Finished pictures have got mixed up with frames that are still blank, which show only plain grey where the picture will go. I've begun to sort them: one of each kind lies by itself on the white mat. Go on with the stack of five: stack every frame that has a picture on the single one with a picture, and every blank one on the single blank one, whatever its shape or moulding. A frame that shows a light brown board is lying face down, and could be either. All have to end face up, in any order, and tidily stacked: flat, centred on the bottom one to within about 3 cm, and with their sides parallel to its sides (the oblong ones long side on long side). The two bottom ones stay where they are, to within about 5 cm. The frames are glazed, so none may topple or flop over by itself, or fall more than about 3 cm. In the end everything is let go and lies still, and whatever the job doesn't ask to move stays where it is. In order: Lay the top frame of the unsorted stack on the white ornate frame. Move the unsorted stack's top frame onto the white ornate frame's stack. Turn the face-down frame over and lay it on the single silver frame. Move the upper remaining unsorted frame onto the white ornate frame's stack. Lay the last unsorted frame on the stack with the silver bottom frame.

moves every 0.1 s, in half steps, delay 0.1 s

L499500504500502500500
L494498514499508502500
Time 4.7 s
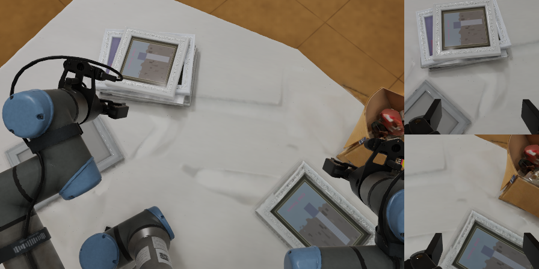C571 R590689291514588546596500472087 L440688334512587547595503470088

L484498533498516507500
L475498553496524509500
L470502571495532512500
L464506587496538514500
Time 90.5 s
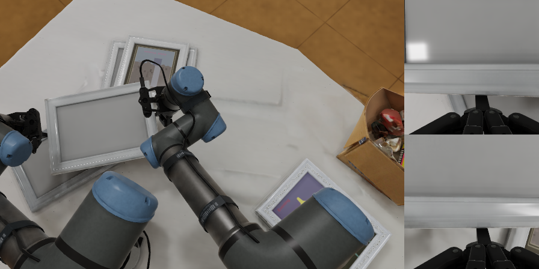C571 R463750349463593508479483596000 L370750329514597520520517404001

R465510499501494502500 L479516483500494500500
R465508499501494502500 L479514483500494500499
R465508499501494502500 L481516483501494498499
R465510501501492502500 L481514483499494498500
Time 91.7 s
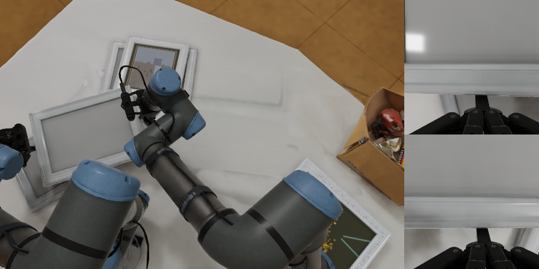C571 R447759349463593504469483593000 L357759320512597521531517406001

R465508499501494502500 L481514484502494499499
R465508499501492502500 L482514486500494500500
R465508499501492502500 L481514484
R462510498501492502500 L481514483500494500500
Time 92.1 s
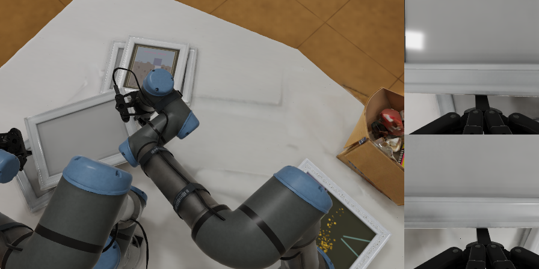C571 R443761350462593503466483592000 L354761317511597522534517408001

R464510498501494502500 L481516483
R463508500501494502500 L481516484502494499499
R463508500501494502500 L481516484501494498499
R463508500501492502500 L481516484499494498499
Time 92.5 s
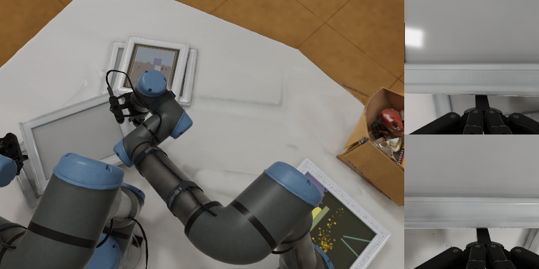C571 R438764350462593502463483591000 L350764314510597523537518409001

R466508497501492502500 L482516486499494498499
R464508498501494502500 L482514486
R463510496498494501500 L481514484502494499499
R462510498500494500500 L481514484502494499500
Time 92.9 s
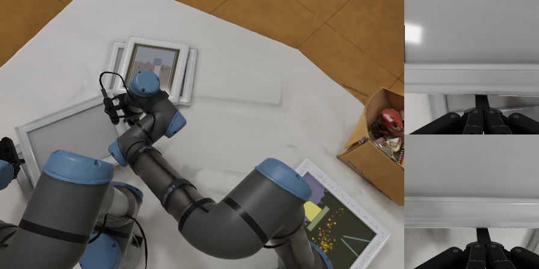C571 R432767350462592501459483590000 L346766311509597523540517410001

R464508498501492502500 L483514484500494500499
R464508498501494502500 L483514484500494500499
R462508498501494502500 L483516484
R462508498501494502500 L481516484501494498500
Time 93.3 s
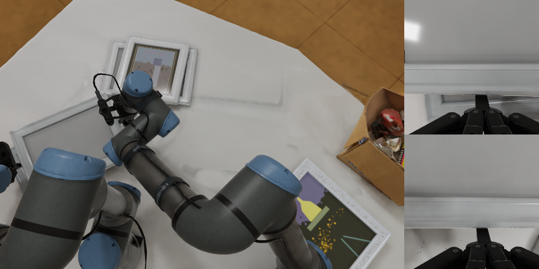C571 R427769350462593499456483588000 L342769308508597523544517412001

R466510497501492502500 L484514488501494498499
R464508498499492502500 L484514488499494498500
R464508498499494502500 L482514486500494500499
R463510496499494502500 L484518486
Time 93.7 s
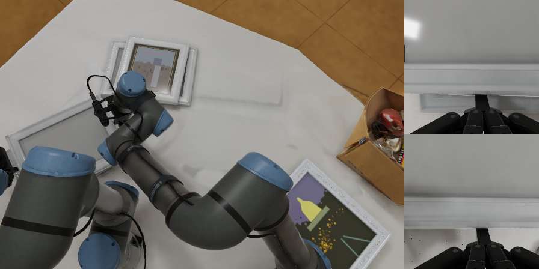C571 R422772350462592498453483587000 L339772305508597523547517413001

R463510496501494502500 L482516486502494499500
R464510498501492502500 L484516486
R462510496500492500500 L484516486500494500499
R463510496500492500500 L484516486500494500500
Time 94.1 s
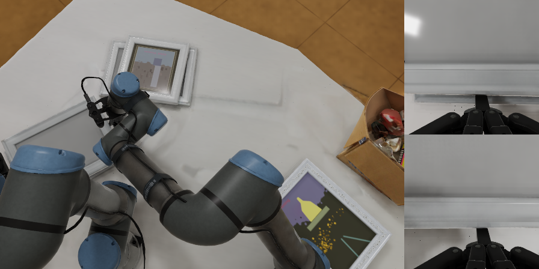C571 R417775350462592496450483585000 L335775302507597524549517415001

R463510496 L484516486500494500499
R470512496 L489518489
R477516498501496502500 L492520492501498498500
R483514499 L497520497
